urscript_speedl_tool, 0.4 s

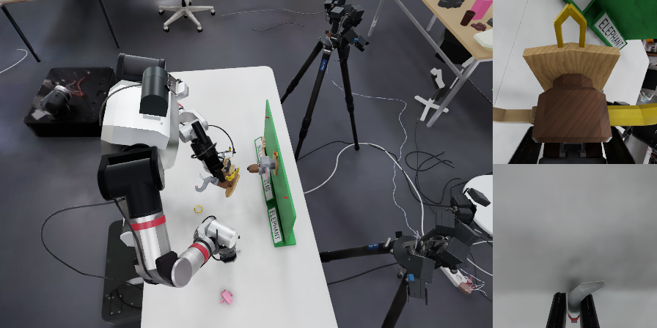R -74 1260 433, 9 100 4, -18 -3 98, 11. L -123 1137 715, 42 73 -53, 40 -68 -62, 57. Camera 1285, 0 82 57, 100 0 0

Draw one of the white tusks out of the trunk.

speedl(in_tool([0.000, 0.001, -0.001, -0.01, 0.00, -0.01]), a=5) # right
rq_move(189) # right
speedl(in_tool([0.000, 0.000, 0.000, 0.00, 0.00, 0.00]), a=5) # left
rq_move(206) # left
